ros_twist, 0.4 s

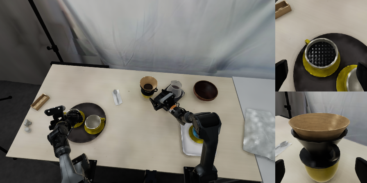R 446 -78 125, 72 67 -18, 68 -73 0, 99. L 220 409 185, 67 31 -68, 42 -91 1, 99. Camera -137 15 1023, 56 3 -83, 8 -100 2

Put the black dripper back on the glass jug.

right_twist: {linear: {x: -0.003, y: 0.002, z: 0.000}, angular: {x: 0.00, y: 0.00, z: 0.00}}
right_gripper: {position: 0.100}
left_twist: {linear: {x: -0.001, y: 0.002, z: -0.002}, angular: {x: 0.00, y: 0.01, z: 0.00}}
left_gripper: {position: 0.100}
